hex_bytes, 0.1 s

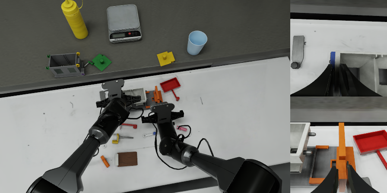R 57 725 264, -13 51 85, 99 -1 15, 8. L -104 702 289, -8 82 57, 99 0 15, 6. Camera 794, 0 92 38, 100 0 0

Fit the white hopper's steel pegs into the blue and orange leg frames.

7DF7F0810800800800FFF800800800800800800FFF
